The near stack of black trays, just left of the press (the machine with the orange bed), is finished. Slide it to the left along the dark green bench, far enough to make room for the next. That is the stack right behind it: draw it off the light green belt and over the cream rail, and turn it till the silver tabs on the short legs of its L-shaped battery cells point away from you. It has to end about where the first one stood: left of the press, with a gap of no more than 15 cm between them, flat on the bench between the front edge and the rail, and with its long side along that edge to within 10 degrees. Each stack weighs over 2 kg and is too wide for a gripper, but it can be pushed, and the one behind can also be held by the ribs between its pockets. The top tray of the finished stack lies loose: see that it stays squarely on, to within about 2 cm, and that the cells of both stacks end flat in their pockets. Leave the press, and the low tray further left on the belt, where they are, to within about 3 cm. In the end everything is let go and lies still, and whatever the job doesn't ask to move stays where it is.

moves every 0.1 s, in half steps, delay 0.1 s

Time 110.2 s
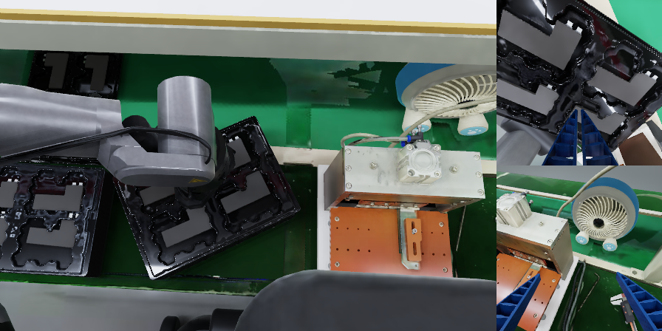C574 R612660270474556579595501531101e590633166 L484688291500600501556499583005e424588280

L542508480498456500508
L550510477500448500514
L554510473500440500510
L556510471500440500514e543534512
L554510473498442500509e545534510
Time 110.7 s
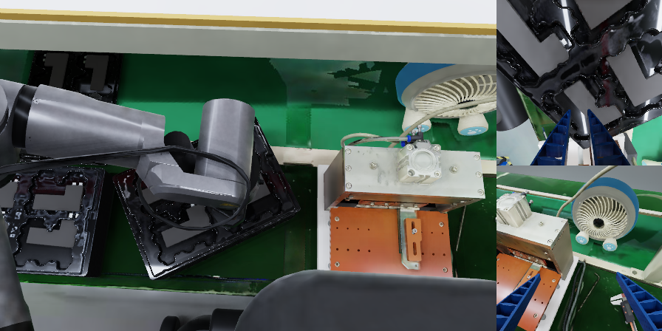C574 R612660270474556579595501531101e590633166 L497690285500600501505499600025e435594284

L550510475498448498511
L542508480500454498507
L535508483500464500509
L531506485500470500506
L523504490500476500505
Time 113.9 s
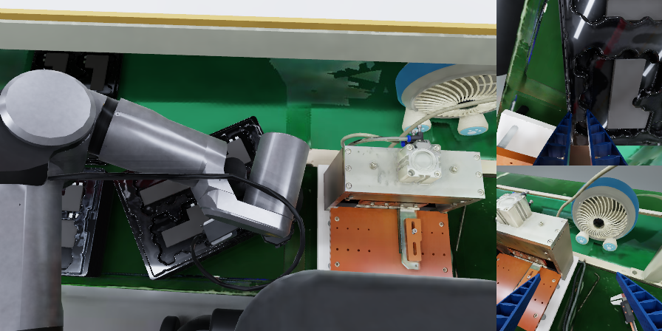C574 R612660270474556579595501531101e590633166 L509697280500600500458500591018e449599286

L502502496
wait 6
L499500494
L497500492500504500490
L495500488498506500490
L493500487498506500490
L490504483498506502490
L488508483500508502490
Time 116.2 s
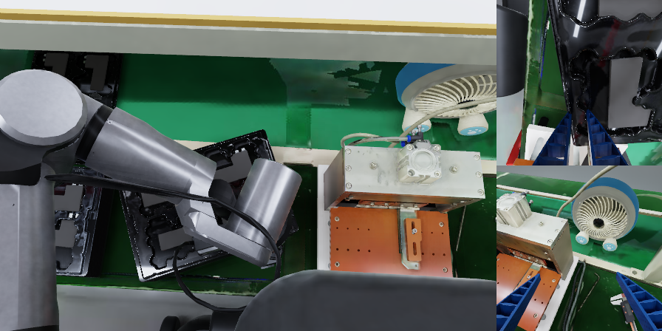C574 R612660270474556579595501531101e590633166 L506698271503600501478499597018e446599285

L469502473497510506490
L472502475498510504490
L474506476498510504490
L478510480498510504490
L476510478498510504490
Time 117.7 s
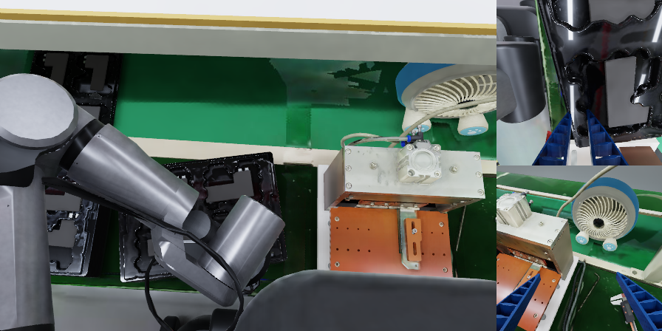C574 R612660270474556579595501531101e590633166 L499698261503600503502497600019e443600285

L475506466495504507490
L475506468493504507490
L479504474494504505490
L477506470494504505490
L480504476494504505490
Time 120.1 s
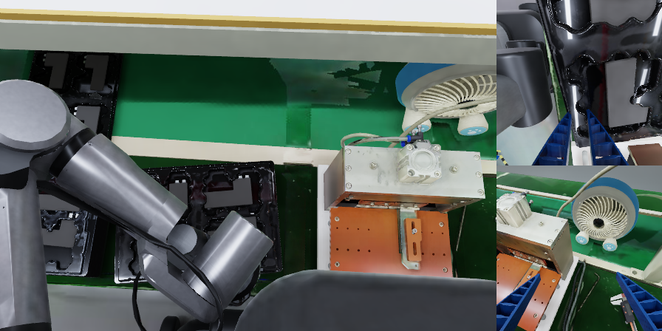C574 R612660270474556579595501531101e590633166 L496698256505600503507496600019e440602284

L470508483497500506490
L473512486499498506490
L472510484499498506490
L468508483497500506490e483514494
L468504483495500507490e483510494
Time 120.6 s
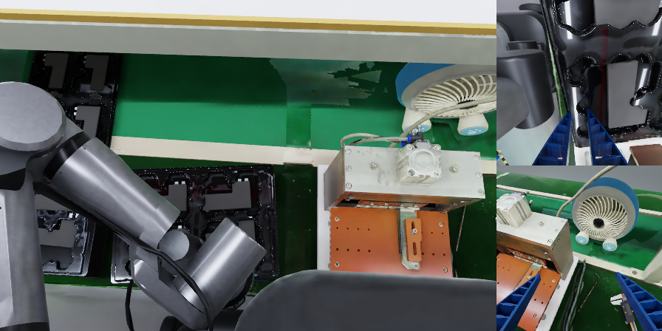C574 R612660270474556579595501531101e590633166 L495698255505600504507496600019e438602284

L468498483495498509490
L462504479495498509490e481508494
L473508488499498506490e485512493
L488506501
L488502501
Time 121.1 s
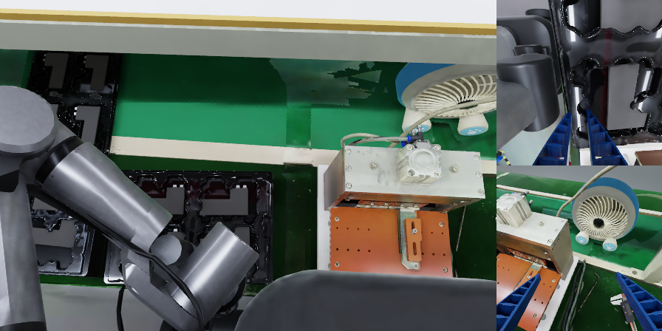C574 R612660270474556579595501531101e590633166 L491698252503600502507498600018e436603283

L488500501
L488498501
L500500500500500500490
L500500500
hold
hold
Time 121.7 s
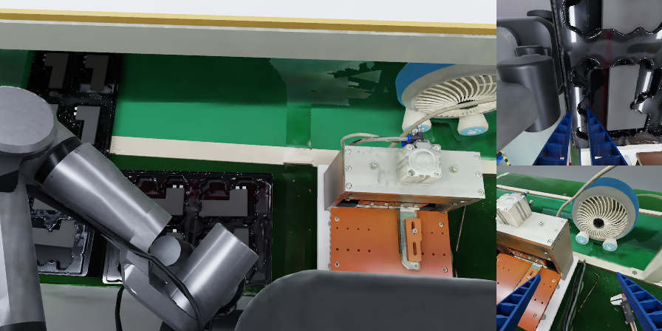C574 R612660270474556579595501531101e590633166 L491698252503600501507498600018e436603283

hold
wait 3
L500500502500500500514
L500500502500500500512
L500498502500500500512
hold
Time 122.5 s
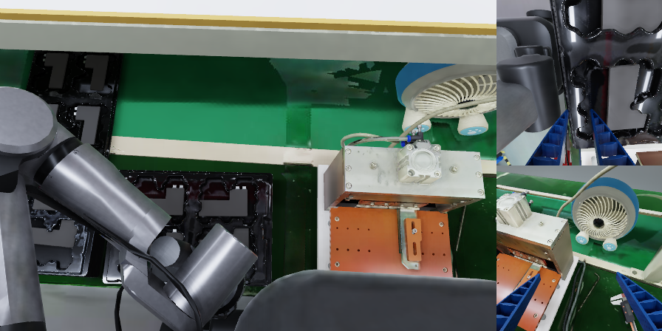C574 R612660270474556579595501531101e590633166 L491698252503600501507498600029e435603283

L502476502500500500505
L502456502
L490434519502500500519
L477420534502500500517
L468412549502500500531
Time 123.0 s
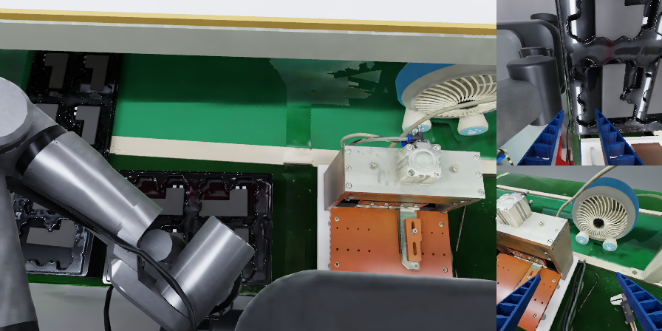C574 R612660270474556579595501531101e590633166 L488686254502600500507499600049e430593282

L463410554502498498522
L466422549504498498526
L474434541504498498515e448434459
L488464521502500500508
L499488512
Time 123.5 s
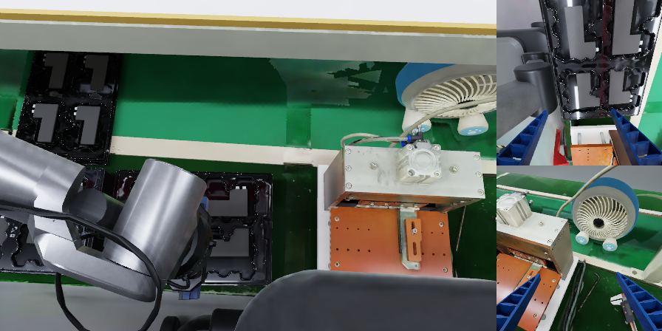C574 R612660270474556579595501531101e590633166 L480670263502600501507499600084e417576275

L500498502
hold
hold
hold
hold
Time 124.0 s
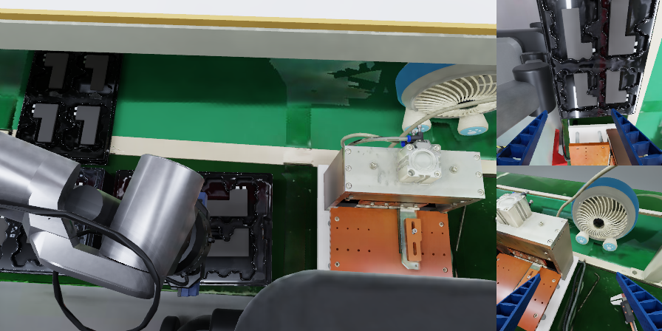C574 R612660270474556579595501531101e590633166 L480669263502600501507499600084e417575274

hold
hold
hold
hold
hold
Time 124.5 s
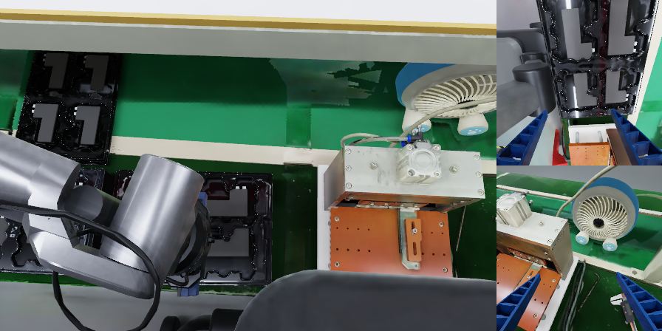C574 R612660270474556579595501531101e590633166 L480669263502600501507498600084e417575274

hold
hold
hold
hold
hold
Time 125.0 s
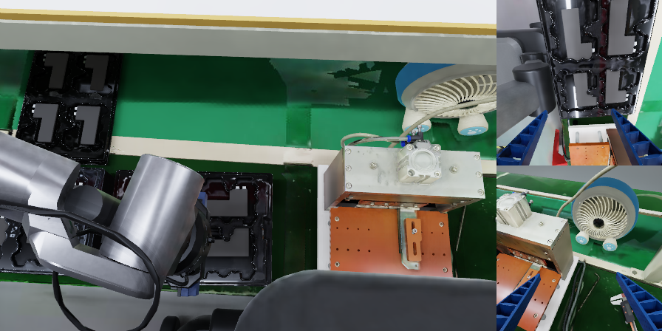C574 R612660270474556579595501531101e590633166 L480669263502600501507498600084e417575274

done
